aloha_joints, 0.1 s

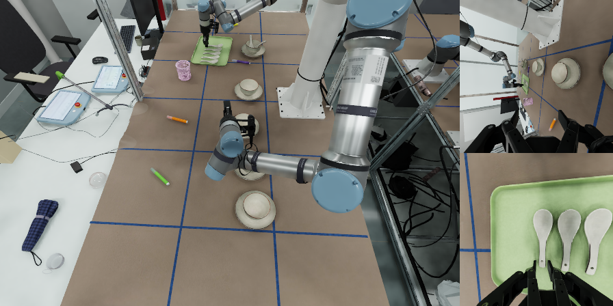R joints 61 -70 70 -71 119 219, 625 -600 21, 2 -17 -98, 9 98 -17, 29. L joints -59 -96 -85 -208 -138 62, 425 377 271, 10 -89 -45, -6 44 -89, 87. Camera 385 1103 1016, 2 -57 -82, -100 -4 0
[-1.033, -1.680, -1.489, -3.638, -2.406, 1.080, 0.99, 1.063, -1.218, 1.229, -1.242, 2.078, 3.818, 0.33]

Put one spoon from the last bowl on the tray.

[-1.033, -1.680, -1.489, -3.638, -2.406, 1.080, 1.00, 1.103, -1.235, 1.339, -1.364, 2.087, 3.778, 0.32]
